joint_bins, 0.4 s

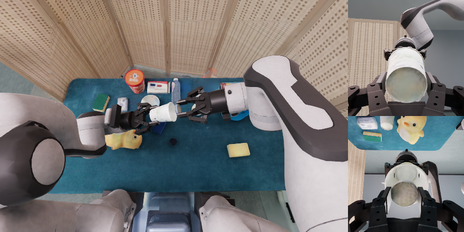R joints -13 -24 12 -146 69 95 12, 377 -33 383, -7 90 -42, -100 -8 -1, 37. L joints -1 10 14 -153 -90 61 116, 365 65 330, 7 -90 43, -100 -8 0, 52. Camera 150 -13 871, 37 1 -93, 6 -100 1

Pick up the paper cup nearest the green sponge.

130 129 130 127 130 131 128 1 128 128 128 128 128 128 128 38
